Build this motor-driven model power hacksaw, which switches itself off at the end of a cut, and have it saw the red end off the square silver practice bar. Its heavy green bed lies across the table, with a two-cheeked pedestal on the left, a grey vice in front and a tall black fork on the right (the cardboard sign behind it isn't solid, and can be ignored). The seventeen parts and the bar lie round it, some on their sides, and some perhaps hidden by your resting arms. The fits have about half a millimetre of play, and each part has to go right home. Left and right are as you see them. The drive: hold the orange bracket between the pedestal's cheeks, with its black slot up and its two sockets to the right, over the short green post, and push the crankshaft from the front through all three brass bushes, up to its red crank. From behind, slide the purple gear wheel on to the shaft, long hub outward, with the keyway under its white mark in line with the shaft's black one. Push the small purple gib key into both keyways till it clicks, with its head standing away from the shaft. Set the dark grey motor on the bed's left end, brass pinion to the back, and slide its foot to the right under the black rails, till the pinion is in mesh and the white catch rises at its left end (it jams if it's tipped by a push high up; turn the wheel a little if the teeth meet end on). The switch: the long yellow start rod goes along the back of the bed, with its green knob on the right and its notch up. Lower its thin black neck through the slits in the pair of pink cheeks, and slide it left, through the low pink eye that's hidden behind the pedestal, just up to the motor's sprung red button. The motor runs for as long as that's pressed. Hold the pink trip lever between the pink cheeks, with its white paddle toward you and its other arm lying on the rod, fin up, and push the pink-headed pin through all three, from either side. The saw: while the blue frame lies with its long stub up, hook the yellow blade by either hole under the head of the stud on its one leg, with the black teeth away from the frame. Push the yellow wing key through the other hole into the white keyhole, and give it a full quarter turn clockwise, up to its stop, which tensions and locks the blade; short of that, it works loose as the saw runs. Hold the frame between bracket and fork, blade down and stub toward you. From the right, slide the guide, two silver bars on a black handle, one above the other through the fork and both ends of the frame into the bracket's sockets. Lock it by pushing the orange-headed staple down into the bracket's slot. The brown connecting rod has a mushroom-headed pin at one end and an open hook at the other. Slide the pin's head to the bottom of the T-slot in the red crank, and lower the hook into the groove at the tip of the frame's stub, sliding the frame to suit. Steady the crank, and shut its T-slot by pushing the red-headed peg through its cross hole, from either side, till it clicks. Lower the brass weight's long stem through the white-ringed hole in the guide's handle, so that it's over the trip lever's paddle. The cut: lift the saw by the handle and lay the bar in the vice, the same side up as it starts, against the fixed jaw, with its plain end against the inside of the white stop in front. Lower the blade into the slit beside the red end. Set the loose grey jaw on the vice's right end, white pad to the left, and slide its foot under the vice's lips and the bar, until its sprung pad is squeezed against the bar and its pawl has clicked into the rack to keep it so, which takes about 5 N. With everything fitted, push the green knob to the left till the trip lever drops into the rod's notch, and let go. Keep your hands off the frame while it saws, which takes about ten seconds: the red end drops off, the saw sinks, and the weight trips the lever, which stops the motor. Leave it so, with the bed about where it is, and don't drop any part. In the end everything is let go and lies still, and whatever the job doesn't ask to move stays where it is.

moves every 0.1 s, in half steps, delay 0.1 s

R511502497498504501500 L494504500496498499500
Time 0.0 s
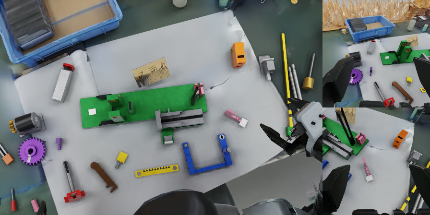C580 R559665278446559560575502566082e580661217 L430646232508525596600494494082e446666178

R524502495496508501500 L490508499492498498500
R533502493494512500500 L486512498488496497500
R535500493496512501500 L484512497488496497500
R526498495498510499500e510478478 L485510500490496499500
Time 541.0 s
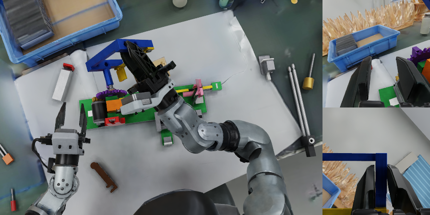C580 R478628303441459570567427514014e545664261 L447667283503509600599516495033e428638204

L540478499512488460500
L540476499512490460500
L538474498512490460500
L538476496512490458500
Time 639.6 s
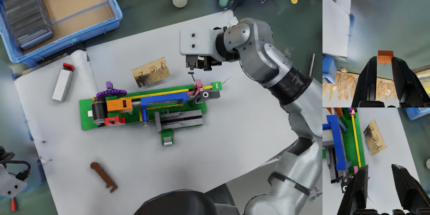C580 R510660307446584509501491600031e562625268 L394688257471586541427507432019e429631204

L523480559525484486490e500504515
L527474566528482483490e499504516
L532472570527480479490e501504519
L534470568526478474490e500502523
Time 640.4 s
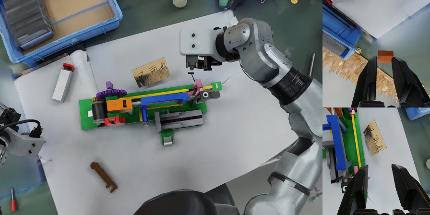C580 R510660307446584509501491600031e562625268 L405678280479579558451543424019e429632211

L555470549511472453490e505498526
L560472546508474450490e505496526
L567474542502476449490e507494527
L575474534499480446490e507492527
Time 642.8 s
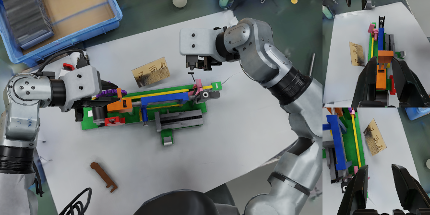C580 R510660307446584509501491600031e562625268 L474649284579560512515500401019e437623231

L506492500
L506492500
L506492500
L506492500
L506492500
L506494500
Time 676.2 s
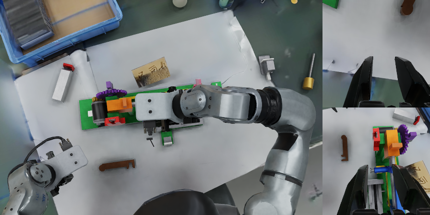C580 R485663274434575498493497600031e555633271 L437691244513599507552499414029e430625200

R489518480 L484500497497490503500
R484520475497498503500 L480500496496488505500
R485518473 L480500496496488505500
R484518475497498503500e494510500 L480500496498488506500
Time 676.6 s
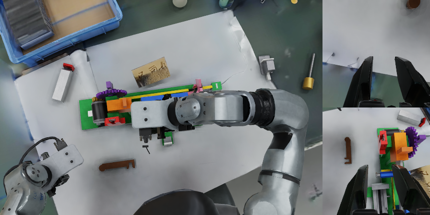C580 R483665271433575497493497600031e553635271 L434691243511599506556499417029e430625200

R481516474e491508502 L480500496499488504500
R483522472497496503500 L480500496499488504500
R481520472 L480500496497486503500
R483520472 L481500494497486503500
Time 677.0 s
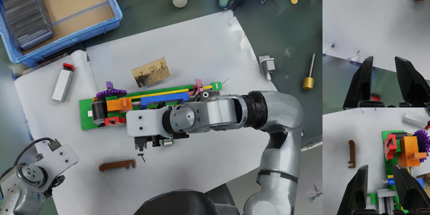C580 R479669266431573495491498600031e551638271 L431691242508600505563499422029e430625200

R484520475498498501500 L481500494497486503500
R486522475495498503500 L481500494499488504500
R484524475 L481500494498488506500
R482522474499496502500 L481502494497488503500
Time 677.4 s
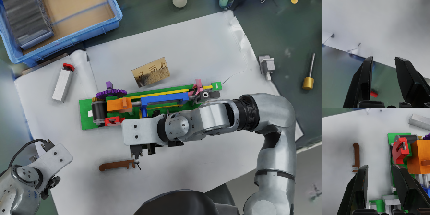C580 R477671262431572494490499600031e549641271 L428691241506600505568499426029e430625200

R484522475499496502500 L481502494497488503500
R490516485 L487502496497490503500
R490518485 L487502494497490503500
R488520482499498502500 L485502494497490503500
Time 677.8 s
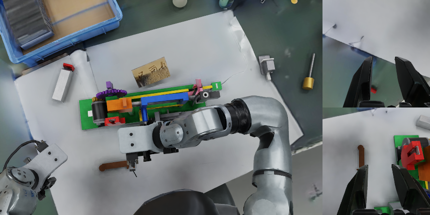C580 R474674259430571492489500599031e547644271 L426691241504600504572500431029e430625199

R488524478 L483502493497488503500
R485524479499498504500 L484504491497488503500
R486526477 L482504491497486503500
R486526477 L482504489496488501500
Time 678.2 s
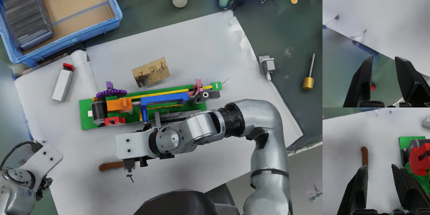C580 R472678256429570491488501599031e545647270 L423691240502600503577501436029e430625199

R486524477499498502500 L482504489495486503500
R490516485 L488504492496492501500
R491520487 L488504490496490501500
R490524485499498502500 L486504490498488501500
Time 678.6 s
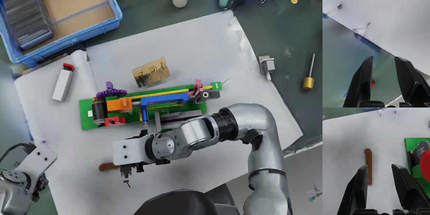C580 R470681253428569490487501599031e543651269 L421691239501600502581501441029e430625199

R487528480 L484504489497486503500
R487528480499498504500 L483504487495486503500
R488530478 L481504486495486503500
R489530480499496502500 L483504487495486503500
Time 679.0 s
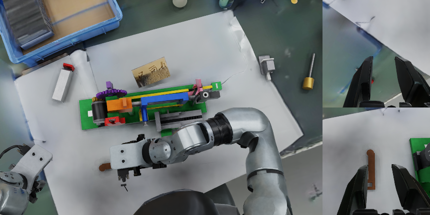C580 R468686250427568490487501599031e541654268 L418692237500600501585501447029e430625199

R490522483 L486504490496490501500
R494524486 L485504487496486501500
R494528484 L481504486496484501500
R494534484499498502500 L480506484495482503500
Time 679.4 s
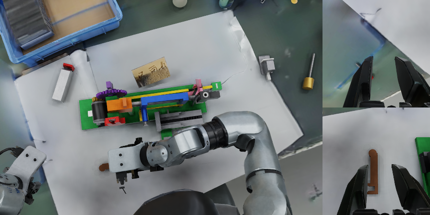C580 R466690249427568489487501599031e541656266 L416692236499600500588501453029e430626200

R494534484 L480506484495480503500
R496528486 L482504484495482503500
R496516486 L478504481493478502500
R497506489 L475506478493476502500
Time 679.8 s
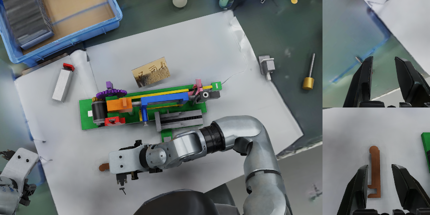C580 R465695248427567490487501599031e541659265 L413692234498600498593501463029e430626200

R499502487 L472506475493472502500
R501502488 L480504482496480501500
R499502487 L481504480496480501500
R499500487 L481506480496478501500
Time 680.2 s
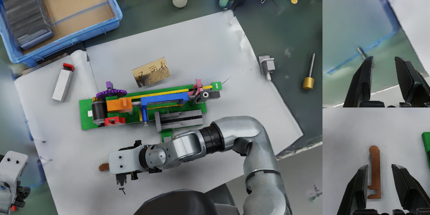C580 R465696248427567490487501599031e541659264 L409693231498600496597501475029e430626201

R499500489 L478506477494474500500
R501500490 L483504480496480501500
R501500490 L483504480496480501500
R499500487 L485504479496480501500
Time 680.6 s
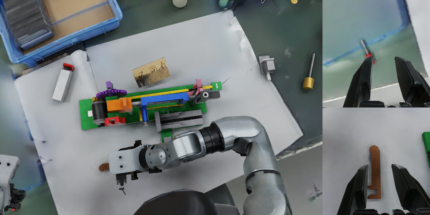C580 R465696248427567490487501599031e541659264 L406693229499600494599501487029e429626202

R499500489 L483506479496478501500
R499500489 L485504481496482501500
R499500489 L486504483496484501500
R499500489 L486504483496484501500
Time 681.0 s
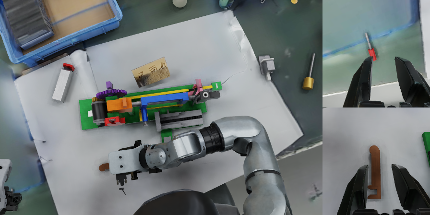C580 R465696248427567490487501599031e541659264 L403693226499600493600501499029e429626203

R501500490 L488504484496484499500
R501500490 L490504485496486499500
R500500492 L492504485496488499500
R500500494 L494504486496488501500
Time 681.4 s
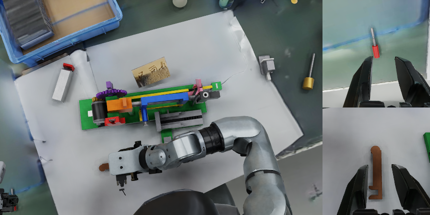C580 R465696247427567489486501599031e541659264 L402694225500600492600501506029e429627204

R500500494 L492504485496490501500
R500500494 L492504485496490501500
R502500494 L491504487498490501500
R502500494 L493504488498490499500
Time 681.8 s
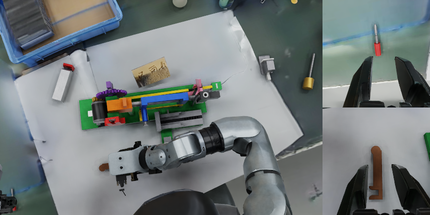C580 R465696247427567489486501599031e540659264 L401694223501600491599500512029e429627204

R502500494 L493504488496490499500
R502500494 L494502486496490499500
R501500496 L494502486496490499500
R501500496 L492504485496488501500
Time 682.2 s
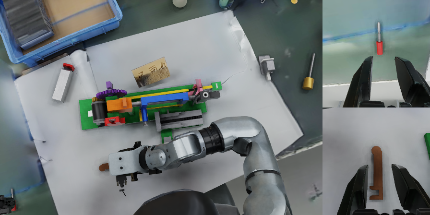C580 R465696247427567489486501599031e540659264 L400694223502600491599500517029e429627205

R501500496 L490504483496488501500
R501500496 L493504488498490501500
R501502496 L495502488498494501500
R501500496 L498502491
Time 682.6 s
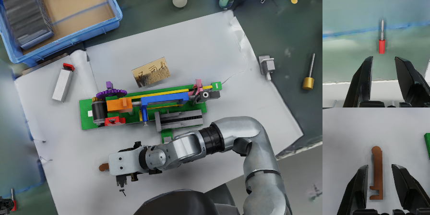C580 R465696247427567489486501599031e540659264 L399695222502600491598500521029e429628205

L496502491
R501502496 L498502491
L498502491
L498502491
L498502491
L498502491
L498502493
L497500495
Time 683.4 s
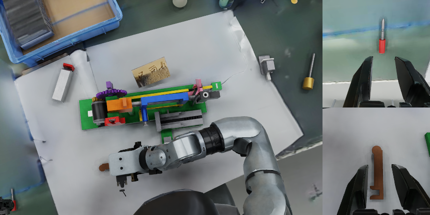C580 R465696247427567489486501599031e541659264 L399695221502600491598500522029e429628205

L497500495
L499500496
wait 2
R498502499
R498506499499498502500
R498508499
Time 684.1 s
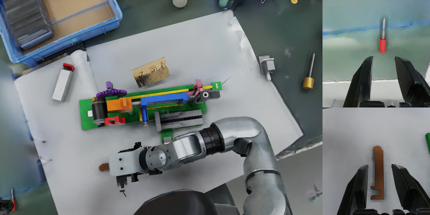C580 R465696246426567488485501599031e541660264 L399695221502600490597500522029e429628205

R498510501
R499510504
R498510501
R498510501
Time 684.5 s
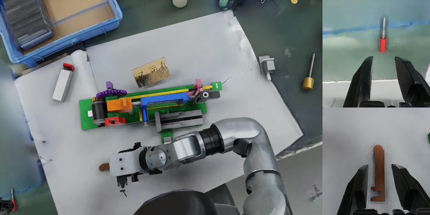C580 R465697246426566488485501599031e541660264 L399695221502599490597500522029e429628205

R498510501
R498510501499500498500
R498510499
R498510501
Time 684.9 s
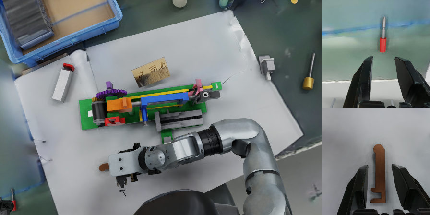C580 R464699246427567487484502599031e540661263 L399695221502599490597501522029e429628205

R497508503
R498510501
R499510502
R498510499
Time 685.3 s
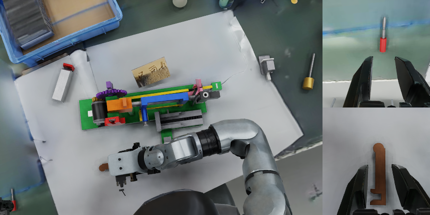C580 R464700246427567487484502599031e540661263 L399695221502599490597501522029e429628205

R498510501
R498510501
R499510502
R498510499
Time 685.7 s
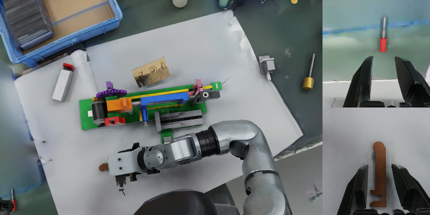C580 R464702246427567487484502599031e540662263 L399695221502599490597501522029e429628205

R498510499
R498510501
R499510502
R499508502
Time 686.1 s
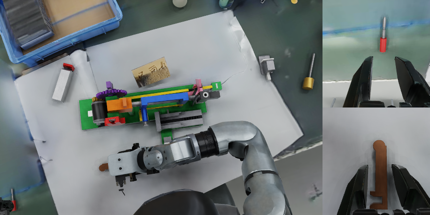C580 R463703246427567487484502599031e540662262 L399695221502599490597501522029e429628205

R500504500
hold
hold
hold
R500502500500500500468
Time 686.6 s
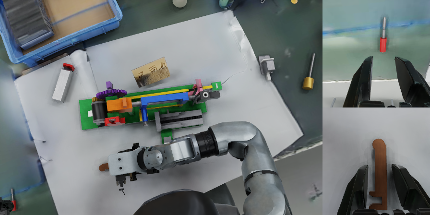C580 R463704246427567487485502599031e540662262 L399695221502599490597501522029e429628205

R500502500500500500468
R500500500500500500483
R500500500500500500485
R500500500500500500485
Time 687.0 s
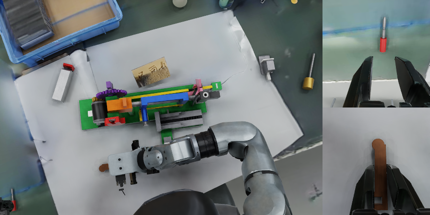C580 R463704246427567487484502599016e540662262 L399695221502599490597501522029e429628205

R500500500500500500485
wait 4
L500504500500500500495
L500506500500500500495
L500508500
L501510502
L501510502501498498500
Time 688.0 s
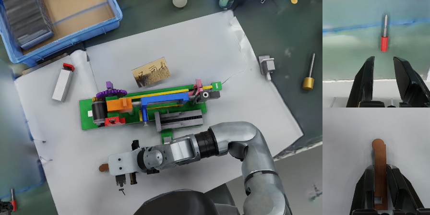C580 R463704246427567487484502599016e540662262 L398696220502599489597501523025e429628205

L501510504
L501508504
L501508502
L501510502
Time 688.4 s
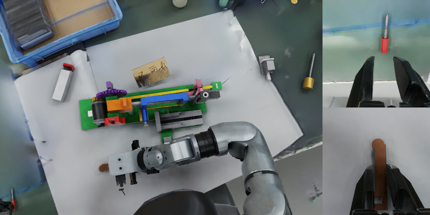C580 R463704246427567487484502599016e540662262 L398697219502599489597500524025e429629206

L499510502
L501508502
L501506502
L501508502
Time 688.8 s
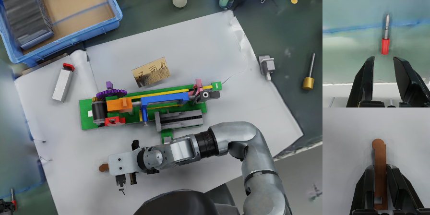C580 R463704246427567487484502599016e540662262 L398699219502599489597501524025e429629207

L501510502
L501510502
L501510504
L501510504
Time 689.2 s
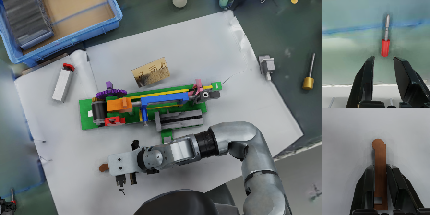C580 R463704246427567487484502599016e540662262 L399700219502599489597500524025e429630207

L501510502
L499508502
L501508502
L499510502
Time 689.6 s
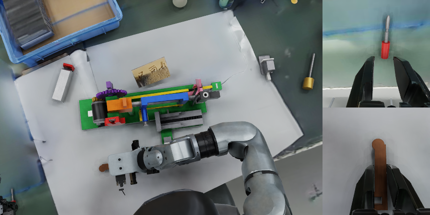C580 R463704246427567487484502599016e540662262 L399702219502599489597500523025e429631207

L501510502
L501508502
L501508502
L499508502
